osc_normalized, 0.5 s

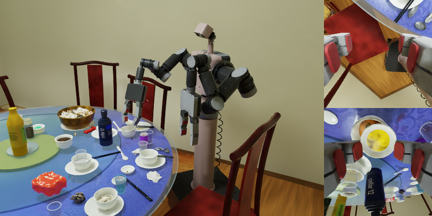R 553 -47 102, 32 29 -90, -54 84 8, 59. L 344 424 169, 1 -1 -100, 3 -100 1, 106. Camera 951 1677 850, -32 -88 -34, -94 34 0

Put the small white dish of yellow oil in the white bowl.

[0.068, -0.033, -0.019, -0.002, 0.011, -0.065, -0.09, 0.000, 0.000, 0.000, 0.000, 0.000, 0.000, -1.00]
